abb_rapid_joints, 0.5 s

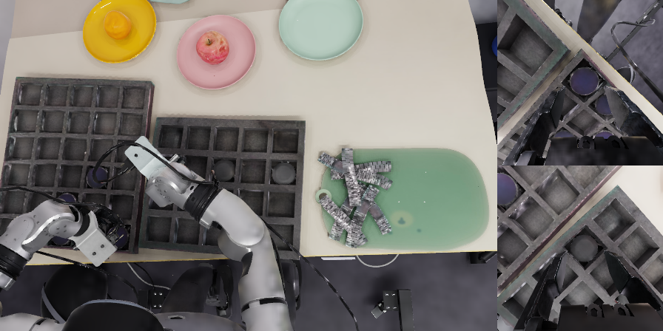R joints -87 0 48 40 86 65 -36, 329 108 54, 39 34 -85, 68 -73 3, 56. L joints -62 94 -69 -13 -2 -27 -70, 189 223 53, -14 -11 -98, -68 73 1, 58. Camera 147 -203 867, 22 16 -96, 2 -99 -16
T_ROB_R: MoveAbsJ [-86.7,0.1,47.6,40.1,85.5,65.2,-36.4], vmax, fine, tool0;
T_ROB_R: g_MoveTo 55.8;
T_ROB_L: MoveAbsJ [-61.6,94.4,-69.2,-12.8,-2.4,-26.8,-70.4], vmax, fine, tool0;
T_ROB_L: g_MoveTo 57.9;

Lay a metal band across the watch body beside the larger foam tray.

T_ROB_R: MoveAbsJ [-93.7,-10.1,60.3,25.5,76.6,73.6,-17.8], vmax, fine, tool0;
T_ROB_R: g_MoveTo 37.1;
T_ROB_L: g_MoveTo 57.8;
